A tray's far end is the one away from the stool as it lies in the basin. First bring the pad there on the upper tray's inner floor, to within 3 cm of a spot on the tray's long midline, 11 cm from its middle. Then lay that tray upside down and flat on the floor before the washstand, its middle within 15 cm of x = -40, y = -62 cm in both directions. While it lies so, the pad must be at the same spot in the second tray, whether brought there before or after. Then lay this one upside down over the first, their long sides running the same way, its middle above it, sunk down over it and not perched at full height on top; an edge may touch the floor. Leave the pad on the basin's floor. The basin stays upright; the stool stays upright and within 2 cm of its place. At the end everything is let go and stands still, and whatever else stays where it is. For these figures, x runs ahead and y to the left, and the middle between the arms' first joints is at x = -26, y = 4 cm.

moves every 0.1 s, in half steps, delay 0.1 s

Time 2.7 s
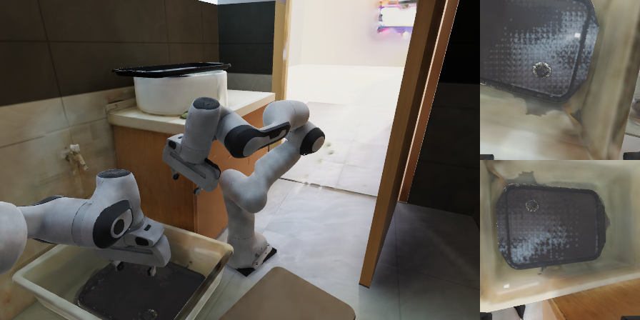C523 R455607452471594518419466548078e558581521 L430642396501600503598499480078e407559281

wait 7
L497528512500488500500
L494554525498476501500
L495556522498476501500
L493578529496470500494
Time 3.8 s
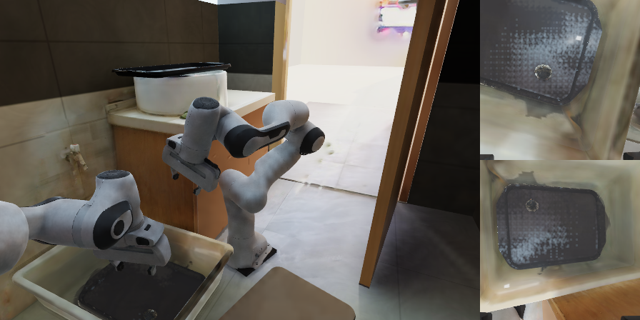C523 R455607452471594518419466548078e558581521 L429646399501600504599499488075e408558285

L495590533494464501494
L496590535496464500500
L497598537494462501500
L497604538494460501500
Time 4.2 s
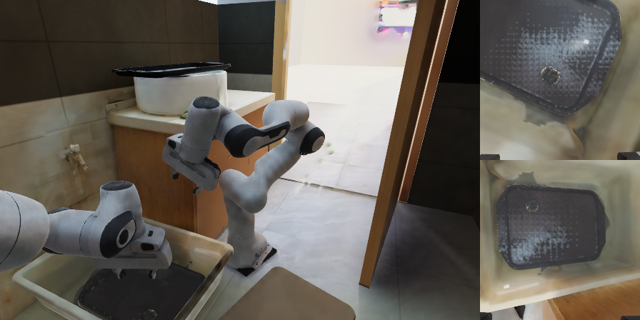C523 R455607452471594518419466548078e558581521 L427655403500600504600500502071e410555293

L498596536493460499500
L498600536495460498494
L497600538495458498494
L499592538495460498500
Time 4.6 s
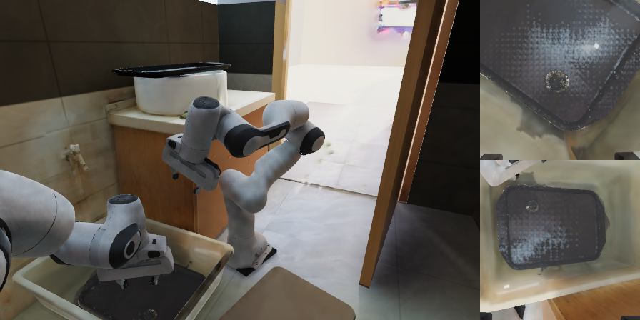C523 R455607452471594518419466548078e558581521 L426667407500600503598500521059e413552307

L499594542495460498500
L500590544495460498500
L502586543495464498500
L502570534495472498500
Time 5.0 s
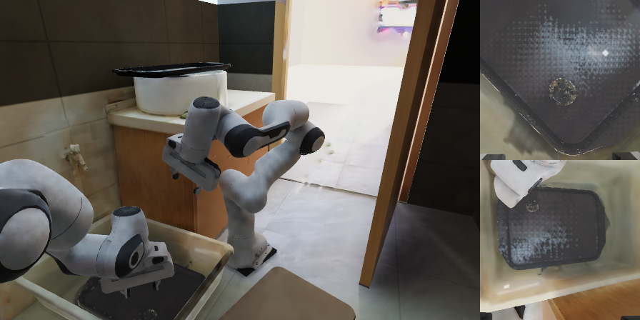C523 R455607452471594517419466548078e558581521 L425680412500600502592500540064e415553322

L502562530496476500494
L503552527497478499494
L504544524497480499500
L503540521497484499505
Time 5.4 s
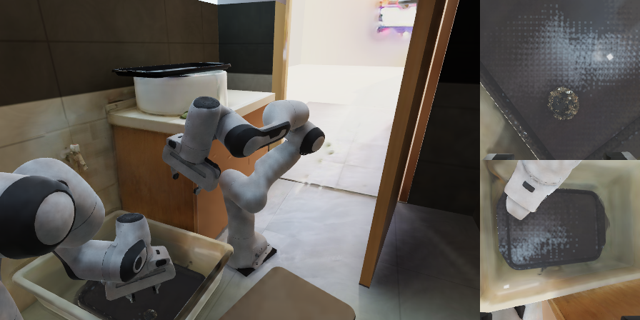C523 R455606452471594517419466548078e558581521 L424685415500600501588500548058e416554331

L502536519498486501500
L501534517498486501500
L503534516498488501500
L500534515498488501500
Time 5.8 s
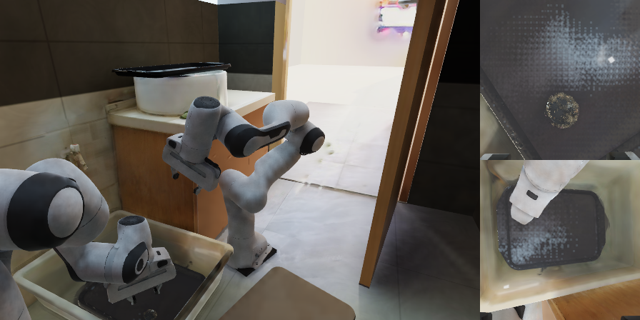C523 R455606452471594517419466548078e558581521 L424688416500600500585500553058e416555336

L500532515498490501500
L501528513498492501500
L500522511
L501518508
